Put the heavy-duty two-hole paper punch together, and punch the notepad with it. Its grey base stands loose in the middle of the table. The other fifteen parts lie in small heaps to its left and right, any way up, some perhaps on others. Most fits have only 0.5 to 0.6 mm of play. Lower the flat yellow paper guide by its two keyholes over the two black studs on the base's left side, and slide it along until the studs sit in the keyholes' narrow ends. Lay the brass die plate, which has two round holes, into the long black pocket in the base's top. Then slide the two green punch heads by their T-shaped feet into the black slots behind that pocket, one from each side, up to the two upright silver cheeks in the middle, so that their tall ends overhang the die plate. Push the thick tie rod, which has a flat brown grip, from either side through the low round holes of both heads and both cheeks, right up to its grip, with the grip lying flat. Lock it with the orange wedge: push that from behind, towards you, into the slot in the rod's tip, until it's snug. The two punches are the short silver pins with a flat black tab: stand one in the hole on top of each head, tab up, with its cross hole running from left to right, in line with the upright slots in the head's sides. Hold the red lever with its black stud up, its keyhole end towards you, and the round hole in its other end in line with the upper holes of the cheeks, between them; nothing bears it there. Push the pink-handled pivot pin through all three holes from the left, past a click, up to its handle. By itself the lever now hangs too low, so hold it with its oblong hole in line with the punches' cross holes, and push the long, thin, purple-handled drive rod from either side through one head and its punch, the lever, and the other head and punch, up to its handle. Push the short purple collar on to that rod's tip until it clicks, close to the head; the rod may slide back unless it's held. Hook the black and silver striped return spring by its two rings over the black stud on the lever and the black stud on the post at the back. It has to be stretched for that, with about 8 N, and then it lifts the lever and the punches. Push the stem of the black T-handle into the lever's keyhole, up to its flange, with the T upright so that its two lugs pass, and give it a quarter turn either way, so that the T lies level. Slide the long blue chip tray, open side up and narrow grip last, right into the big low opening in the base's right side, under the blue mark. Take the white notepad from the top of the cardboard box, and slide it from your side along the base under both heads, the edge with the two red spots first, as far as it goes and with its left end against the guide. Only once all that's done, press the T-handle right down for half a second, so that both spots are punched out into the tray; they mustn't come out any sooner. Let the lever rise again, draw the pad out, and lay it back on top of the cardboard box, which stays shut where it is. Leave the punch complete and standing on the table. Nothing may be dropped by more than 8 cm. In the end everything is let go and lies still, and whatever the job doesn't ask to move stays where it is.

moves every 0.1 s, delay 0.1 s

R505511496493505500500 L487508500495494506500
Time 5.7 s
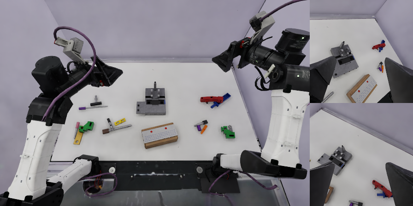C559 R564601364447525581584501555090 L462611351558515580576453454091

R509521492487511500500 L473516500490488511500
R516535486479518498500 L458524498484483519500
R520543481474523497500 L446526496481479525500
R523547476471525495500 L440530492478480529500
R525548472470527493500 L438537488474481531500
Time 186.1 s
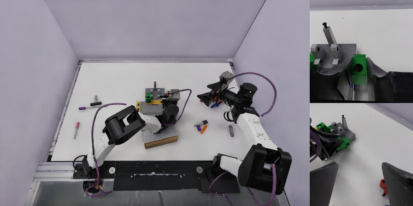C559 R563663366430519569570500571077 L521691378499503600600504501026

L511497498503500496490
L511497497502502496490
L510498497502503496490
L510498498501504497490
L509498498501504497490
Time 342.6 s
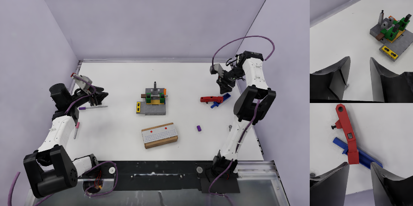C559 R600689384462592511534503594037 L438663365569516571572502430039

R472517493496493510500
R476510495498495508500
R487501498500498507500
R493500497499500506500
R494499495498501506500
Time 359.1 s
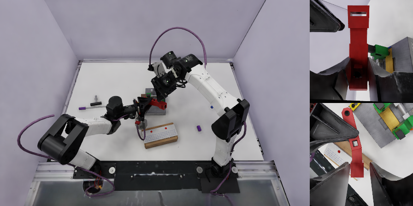C559 R508664354452587510563526573034 L498674355595508529504592461030

R503498494
R502498495
R501500496
R500503498
R500505499
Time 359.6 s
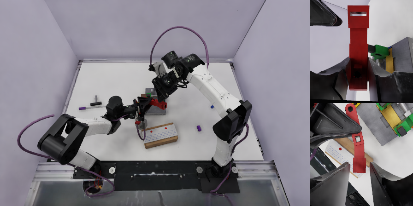C559 R509662353452587510562526574034 L498674355595508529504592461030

R499505501
R499504501
R499503501
R499503501
R499503501
R499503501
R499503501
R499503501
R499503501
R499503501
R499503501
R499503501
R499503501
R498488496509488499514 L499504499499500501490
R497473490520476497514 L499507499497500502490
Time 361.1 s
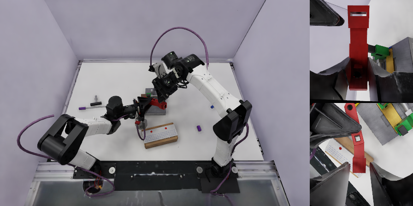C559 R509663352452587509562526574035 L498674355595507529504592462030

R499463490528468496511 L496480500490500496490
R502454492533464496500 L492452502483500491490
R505455501538466498500 L494455506474501486490
R506459507540467499500 L497475508466503484490
R504469508542467499500 L501526503456505487490
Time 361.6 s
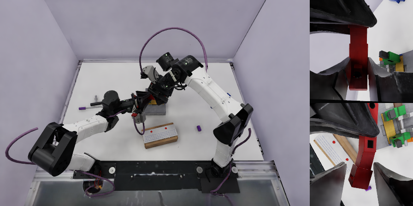C559 R507658349452587512531504595047 L498658356596500528514587453030

R501478508542467498500 L503562498451506490490
R500489507540469497500 L502566500456502493490
R500492507540470498500 L498560503464499496490
R503499505532476499500 L496540504477497497490
R507504506524482499500 L495522503488497498490
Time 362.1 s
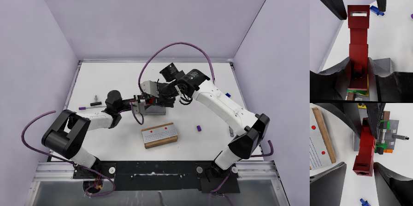C559 R509660348449583523492469595047 L500673356598502522517555418030

R503497508517490500500 L494513502494497499490
R502493507511495501500 L493510502497497499490
R502490506508498501500 L493510503498497500490
R502488504506500501500 L493510502498497500490
R503488503505500501500 L494512502498498501490
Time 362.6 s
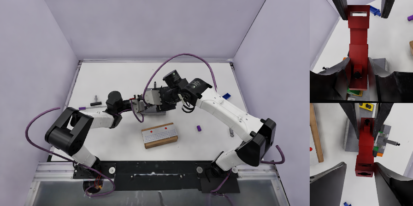C559 R510663349447580527480457588047 L500674356598501522519549415030

R503488503505501501500 L495511502498498501490
R503489503505501501500 L498509501
R503489502504501502500 L499504499
R502492502503501502500 L501501499
R500496502 L501500498
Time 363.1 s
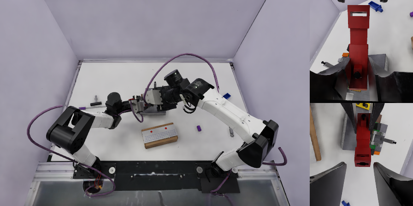C559 R511661349447579530480454586047 L499677357597502525521548415030

R499501502
R499503502
R499504501
R499503501
R499503500
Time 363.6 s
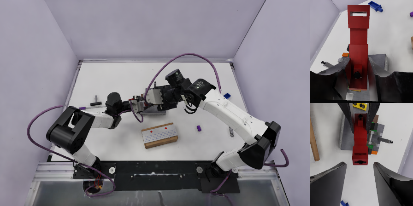C559 R511660349446578532481452586047 L499677357597502525521548415030

R499503500
R500503500
R500503500
R500503500
R499502500
R499502500
R499502500
R500502500
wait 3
R494506502500500497500
R490510503501501496500
R490510504501501496500
R490507505502501498500
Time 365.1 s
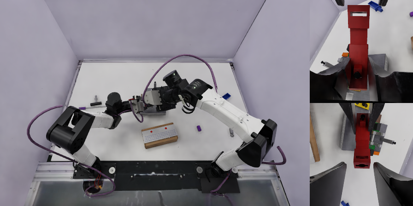C559 R509663350448580530479454586047 L499677357597503525521548415030

R492502506503502500500
R493501507503502501500
R493501505
R494503504
R495505503
